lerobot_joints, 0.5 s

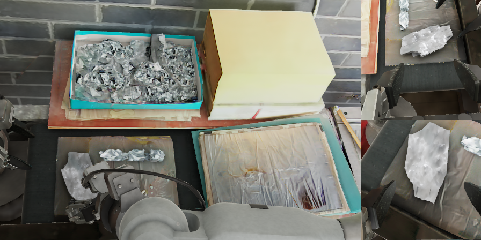R joints -12 88 -59 82 96 -23 62, 472 221 51, 51 26 -82, 45 -90 -1, 83. L joints -8 -35 56 -53 -33 -12 77, 525 334 128, 0 -57 -82, -100 0 0, 59. Camera 150 205 866, 50 -18 -84, -10 -98 15
{"right_j1.pos": -11.7, "right_j2.pos": 87.6, "right_j3.pos": -58.5, "right_j4.pos": 81.8, "right_j5.pos": 95.8, "right_j6.pos": -23.1, "right_j7.pos": 61.7, "right_grip.pos": 83, "left_j1.pos": -7.9, "left_j2.pos": -35.4, "left_j3.pos": 56.3, "left_j4.pos": -53.1, "left_j5.pos": -33.3, "left_j6.pos": -12.4, "left_j7.pos": 77.0, "left_grip.pos": 59}

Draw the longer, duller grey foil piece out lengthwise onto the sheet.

{"right_j1.pos": -11.6, "right_j2.pos": 89.3, "right_j3.pos": -59.2, "right_j4.pos": 81.0, "right_j5.pos": 97.0, "right_j6.pos": -21.2, "right_j7.pos": 64.3, "right_grip.pos": 83, "left_j1.pos": -8.3, "left_j2.pos": -35.4, "left_j3.pos": 57.2, "left_j4.pos": -53.0, "left_j5.pos": -33.8, "left_j6.pos": -12.6, "left_j7.pos": 76.9, "left_grip.pos": 60}
